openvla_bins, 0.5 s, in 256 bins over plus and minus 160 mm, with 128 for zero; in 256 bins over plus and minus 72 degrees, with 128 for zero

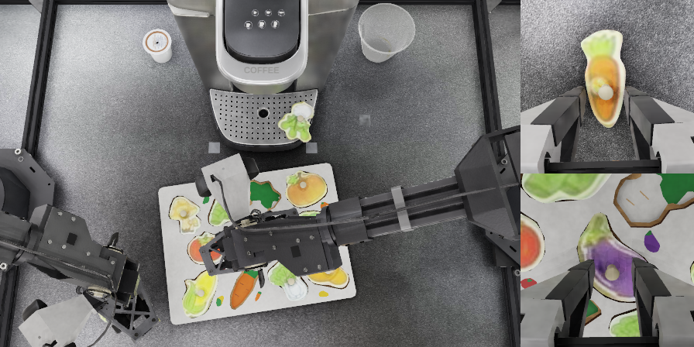R -10 106 762, 1 11 99, 92 -39 4, 26. L -222 202 747, -19 40 89, -67 -72 18, 28. Camera 792, -1 -25 -97

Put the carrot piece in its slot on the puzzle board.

128 127 128 128 128 128 102 128 128 128 128 128 128 101
